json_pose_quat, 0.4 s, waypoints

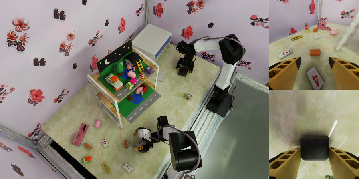R 288 -384 20, 0 1 -100, -96 -27 -1, 58. L 263 242 57, 71 62 -34, 66 -75 -1, 71. Camera 119 448 1024, 31 -42 -86, -81 -59 0
{"right": {"position": [0.288, -0.384, 0.020], "rotation": [0.004, -0.798, 0.602, 0.000], "gripper": 0.058}, "left": {"position": [0.263, 0.242, 0.057], "rotation": [0.205, -0.766, -0.287, -0.538], "gripper": 0.071}}

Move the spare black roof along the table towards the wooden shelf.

{"right": {"position": [0.290, -0.383, 0.017], "rotation": [0.001, -0.791, 0.612, 0.001], "gripper": 0.048}, "left": {"position": [0.264, 0.242, 0.057], "rotation": [0.204, -0.765, -0.288, -0.538]}}
